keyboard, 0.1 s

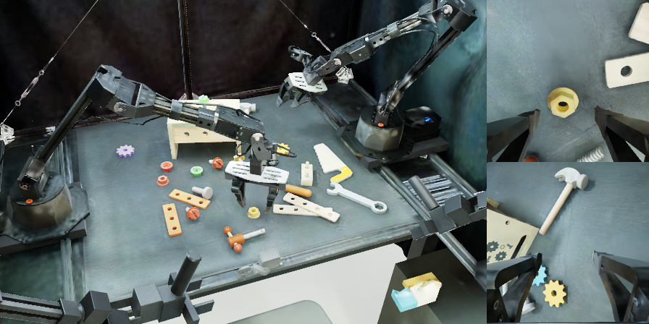R 131 728 1235, -59 77 24, 75 40 53, 59. L 29 805 857, 2 100 0, 96 -2 -29, 52. Camera 831, 0 61 79, 100 0 0

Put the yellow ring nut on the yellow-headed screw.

L> r1 x1
